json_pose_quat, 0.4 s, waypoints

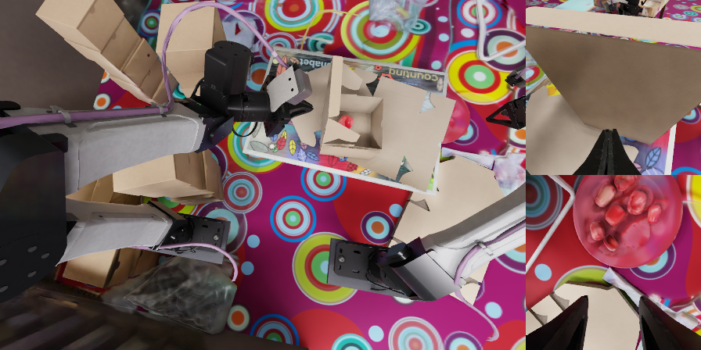R 412 -517 191, 18 19 -97, 54 -84 -6, 40. L 298 -19 329, 29 -87 -40, -95 -33 1, 0. Camera 62 2 756, 19 10 -98, 16 -98 -8
{"right": {"position": [0.412, -0.517, 0.191], "rotation": [0.064, -0.952, -0.277, -0.113], "gripper": 0.040}, "left": {"position": [0.298, -0.019, 0.329], "rotation": [0.323, 0.683, -0.482, 0.442], "gripper": 0.000}}

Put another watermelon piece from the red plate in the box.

{"right": {"position": [0.428, -0.508, 0.092], "rotation": [0.085, -0.926, -0.350, -0.110]}, "left": {"rotation": [0.324, 0.683, -0.483, 0.442]}}
